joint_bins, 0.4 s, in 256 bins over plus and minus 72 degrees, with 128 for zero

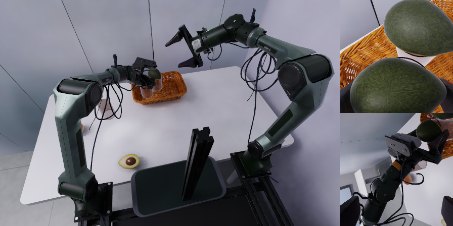R joints 12 91 -79 56 56 17, 369 -78 340, 32 79 -53, -28 -45 -85, 89. L joints -24 120 -85 -8 19 15, 490 50 119, 54 -35 -76, -56 -83 -2, 86. Camera -202 70 727, 60 -13 -79, -22 -98 0

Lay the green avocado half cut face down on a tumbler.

128 129 127 129 128 128 228 128 127 129 128 128 128 255
